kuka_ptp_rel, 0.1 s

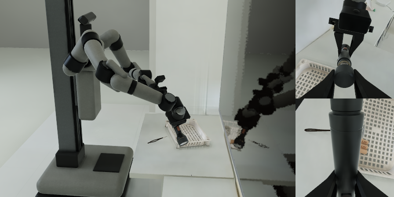R joints -53 50 -58 -66 13 -36 -73, 460 -212 134, -15 56 -82, 88 45 15, 22. L joints -22 31 -55 -129 36 34 14, 405 -133 210, 54 -75 -38, -81 -58 0, 27. Camera 496 -1750 828, -10 93 -34, 99 11 0

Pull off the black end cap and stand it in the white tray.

R: GRIP(17.4)
L: PTP_REL {A1 0.06, A2 0.17, A3 0.01, A4 -0.39, A5 0.10, A6 0.13, A7 0.11}
L: GRIP(21.7)
